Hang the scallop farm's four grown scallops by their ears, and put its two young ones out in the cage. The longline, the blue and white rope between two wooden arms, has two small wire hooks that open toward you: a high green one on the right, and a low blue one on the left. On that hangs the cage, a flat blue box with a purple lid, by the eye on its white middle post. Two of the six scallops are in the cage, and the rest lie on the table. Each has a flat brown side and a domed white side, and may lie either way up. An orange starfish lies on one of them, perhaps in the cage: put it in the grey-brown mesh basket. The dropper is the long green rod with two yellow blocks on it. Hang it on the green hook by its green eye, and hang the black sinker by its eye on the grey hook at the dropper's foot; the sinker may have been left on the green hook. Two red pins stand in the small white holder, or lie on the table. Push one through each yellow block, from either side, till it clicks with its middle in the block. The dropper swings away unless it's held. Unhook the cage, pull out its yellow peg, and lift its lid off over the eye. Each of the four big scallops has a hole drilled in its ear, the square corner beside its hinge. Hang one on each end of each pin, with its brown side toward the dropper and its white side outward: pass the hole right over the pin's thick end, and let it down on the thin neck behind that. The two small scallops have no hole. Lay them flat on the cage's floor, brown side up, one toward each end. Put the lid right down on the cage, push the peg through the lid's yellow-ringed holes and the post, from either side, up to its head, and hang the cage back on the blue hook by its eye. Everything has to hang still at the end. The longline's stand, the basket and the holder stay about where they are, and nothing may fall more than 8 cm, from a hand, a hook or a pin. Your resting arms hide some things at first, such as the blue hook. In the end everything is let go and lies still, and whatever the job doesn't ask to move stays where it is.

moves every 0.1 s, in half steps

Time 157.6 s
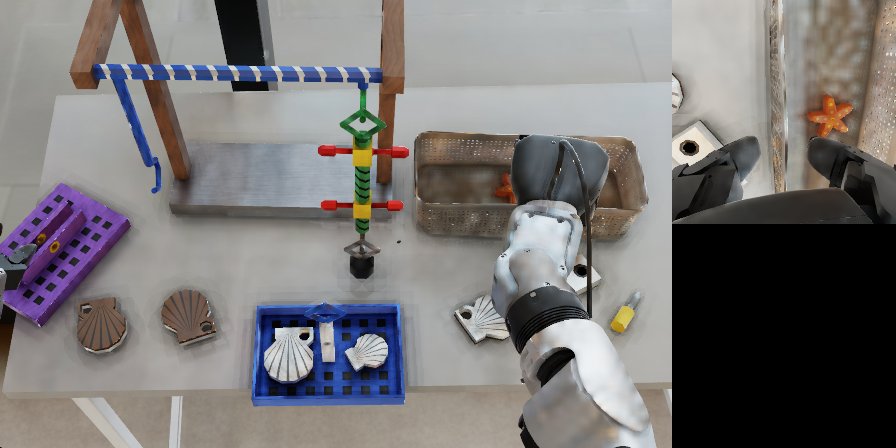C557 R547664363501598518507482598034e540624294 L414659352535576555416500553039e432621284

R506510498
R504504500
hold
hold
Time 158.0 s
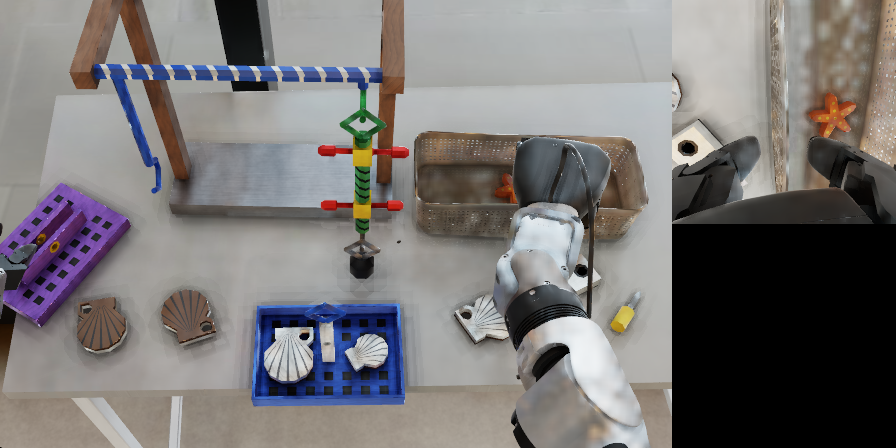C557 R548665362501599517507483598034e538624294 L414659352535576555416500553039e432621284

R500502498500498502468
R500502498500498500468
R500504498498500500479
R500506498498500500495
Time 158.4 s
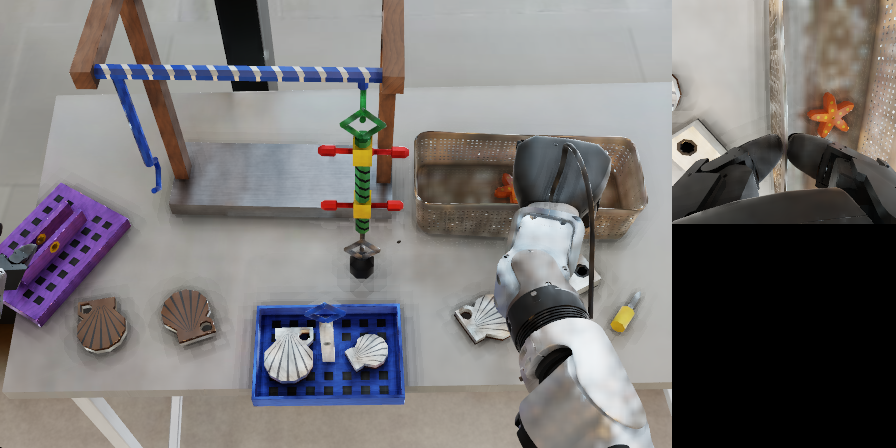C557 R548664363501598518507482598001e539624294 L414659352535576555416500554039e432621284

R502504498
R500504498
R500504496
R500504496
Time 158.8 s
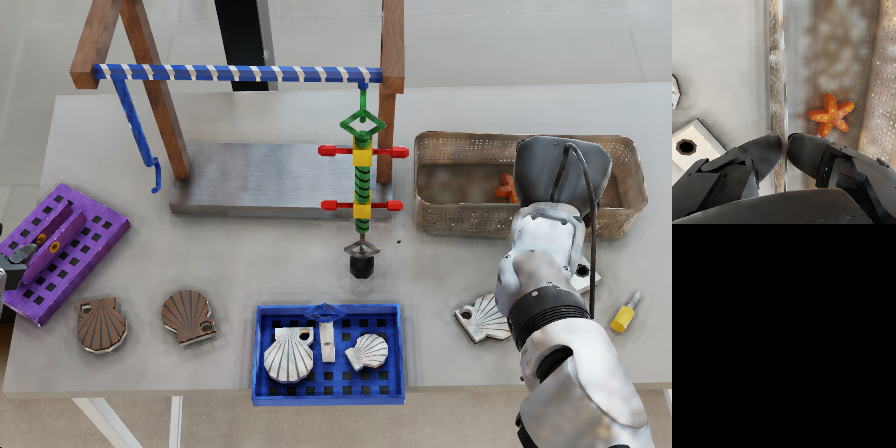C557 R548664363501598518507482598001e539624294 L414659352535576555416500553039e432621284

R500504498
R500504498
hold
R502504498
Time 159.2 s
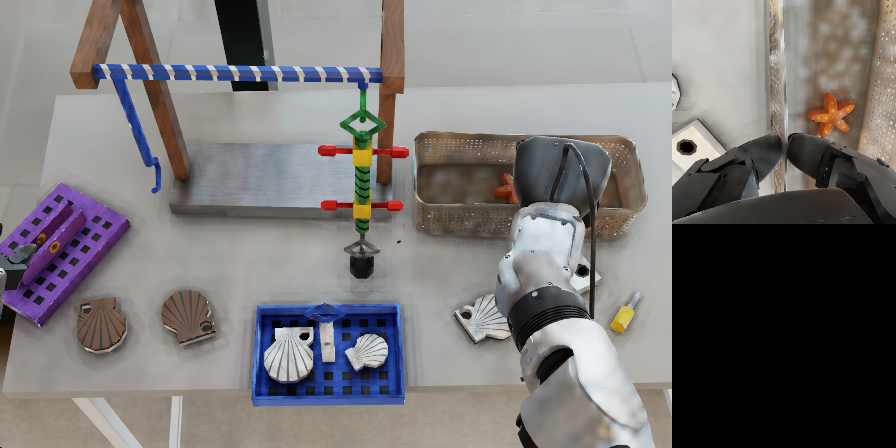C557 R548664363501598518507482598001e539624294 L414659352535576555416500553039e432621284

R500504498
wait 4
R500498496
R500496494
R496494492
R500492490
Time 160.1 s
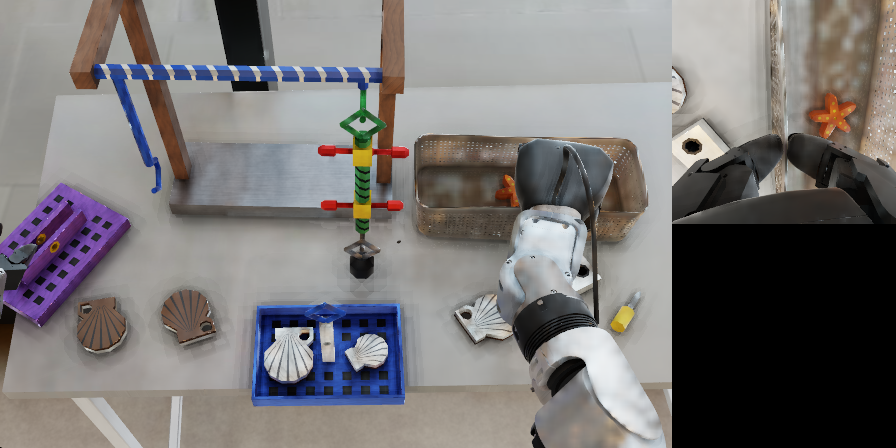C557 R548664361500599517507483598001e542626292 L414659352535576555416500554039e432621284

R497492488500498498500
R497492486
R498492492
R496494494502496500500
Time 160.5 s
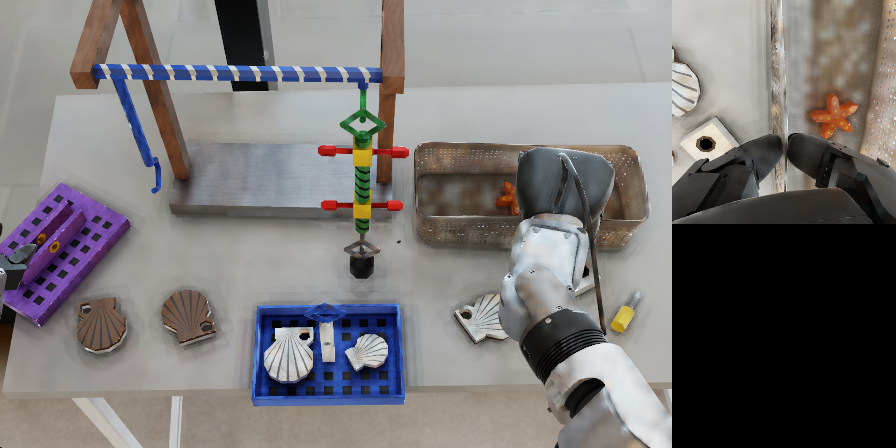C557 R548664359501599516506484598001e546628290 L414659352535576555416500554039e432621284

R498496494
R498500494
R498504496
hold
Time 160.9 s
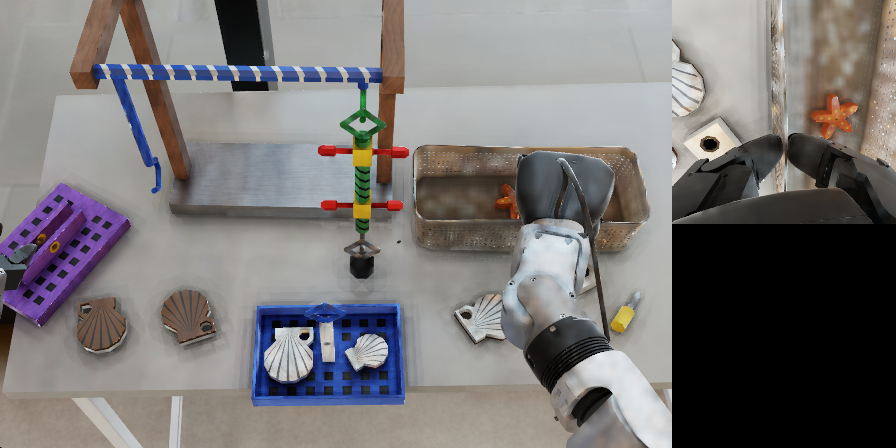C557 R548664358500599517505483598001e547629289 L414659352535576555416500554039e432621284

hold
hold
hold
R500502498500500500540
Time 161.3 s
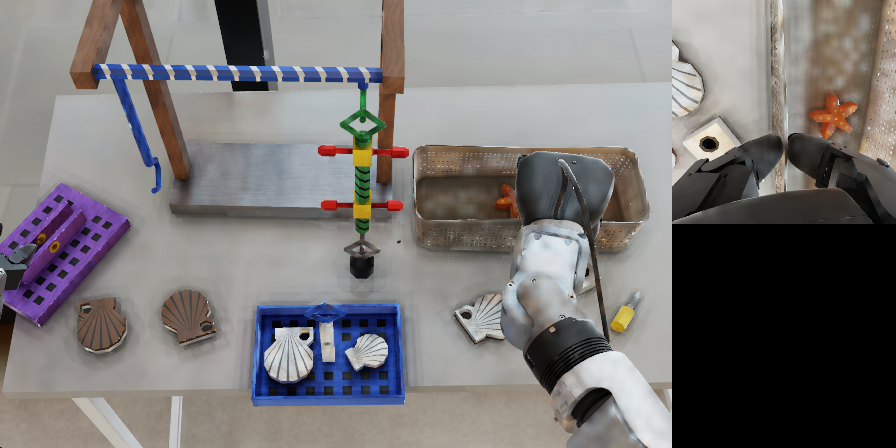C557 R548665358501599517505483598003e547629289 L414659352535576555416500554039e432621284

R500502498500500500540
R500498500500500500540
R498484510506498500540
R498482510506498500540
